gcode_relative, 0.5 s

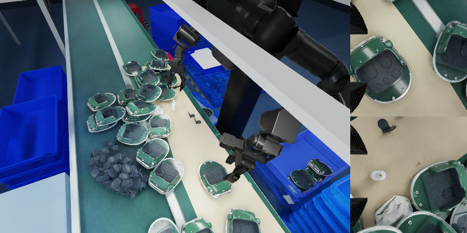R 174 -199 155, 28 32 -91, 77 -64 0, 63. L 197 432 198, 24 -20 -95, -64 -77 0, 71. Camera 544 676 952, -26 -61 -75, -92 39 0

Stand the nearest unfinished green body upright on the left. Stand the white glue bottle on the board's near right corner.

T1 G91 G1 X0.5 Y0.0 Z0.1 A0.0 B0.0 C0.0 S62.3
T2 G91 G1 X-13.5 Y-8.1 Z-25.7 A1.5 B-1.2 C-12.9 S62.6
